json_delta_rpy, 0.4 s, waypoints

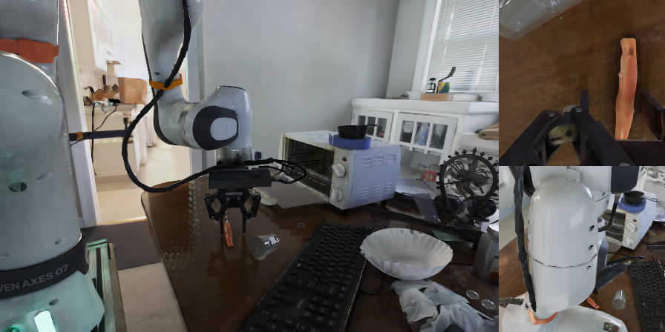R 362 110 18, 0 0 -100, -93 38 0, 52. Camera 90 -432 354, 49 83 -27, 86 -50 1

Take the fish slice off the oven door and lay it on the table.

{"arm": {"position": {"x": 4.0, "y": 17.1, "z": 104.9}, "rotation": {"roll": 5.1, "pitch": -2.0, "yaw": 0.1}, "grip": 1.00}}
